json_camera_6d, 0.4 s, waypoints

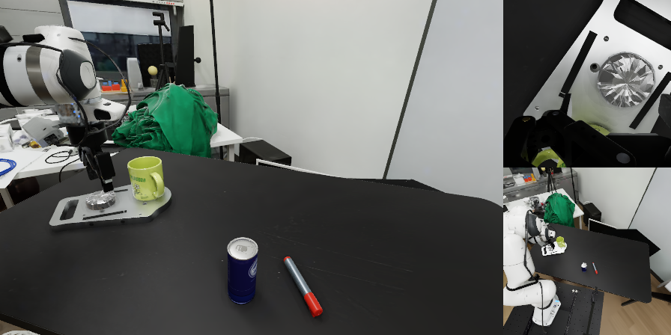R -377 44 641, -3 90 43, -74 -30 60, 88. Camera 408, 3 -90 -43
{"arm": {"position": [-0.377, 0.044, 0.641], "rotation": [-0.669, 0.303, -0.678, -0.743, -0.304, 0.597], "gripper": 0.088}}

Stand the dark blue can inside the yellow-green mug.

{"arm": {"position": [-0.240, 0.036, 0.537], "rotation": [-0.668, 0.297, -0.682, -0.743, -0.311, 0.593], "gripper": 0.088}}
